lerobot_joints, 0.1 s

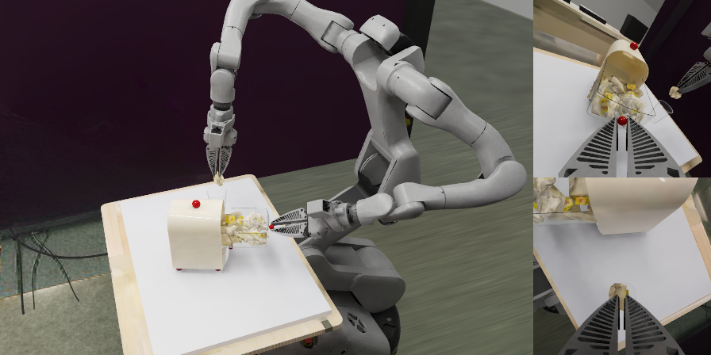R joints 52 -27 -127 -102 106 -63 3, 483 -120 189, 11 -2 -99, 90 -43 10, 8. L joints 125 33 -23 -141 -61 33 -11, 382 152 140, 71 -56 -42, -34 -80 49, 14. Camera 816 1244 1123, -29 -77 -56, -94 35 0
{"right_j1.pos": 52.3, "right_j2.pos": -26.8, "right_j3.pos": -127.2, "right_j4.pos": -102.3, "right_j5.pos": 105.6, "right_j6.pos": -63.3, "right_j7.pos": 3.5, "right_grip.pos": 6, "left_j1.pos": 124.6, "left_j2.pos": 32.7, "left_j3.pos": -23.5, "left_j4.pos": -141.3, "left_j5.pos": -61.1, "left_j6.pos": 33.0, "left_j7.pos": -11.2, "left_grip.pos": 12}

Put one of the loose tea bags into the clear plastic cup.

{"right_j1.pos": 51.9, "right_j2.pos": -27.9, "right_j3.pos": -128.3, "right_j4.pos": -103.1, "right_j5.pos": 104.2, "right_j6.pos": -61.8, "right_j7.pos": 3.5, "right_grip.pos": 3, "left_j1.pos": 124.6, "left_j2.pos": 32.7, "left_j3.pos": -23.5, "left_j4.pos": -141.3, "left_j5.pos": -61.1, "left_j6.pos": 33.0, "left_j7.pos": -11.2, "left_grip.pos": 7}
